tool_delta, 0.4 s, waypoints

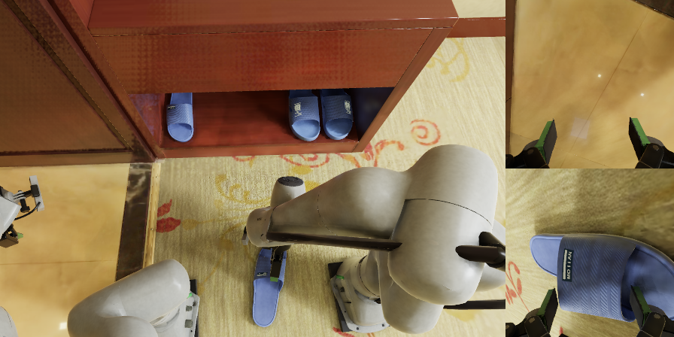R 69 1042 101, -10 82 -57, 14 57 81, 87. L -609 776 192, -21 98 5, 43 14 -89, 87. Camera 1086, 0 92 40, 100 0 0

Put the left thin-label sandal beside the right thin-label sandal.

R499494505500501501501 L502500499501501500501
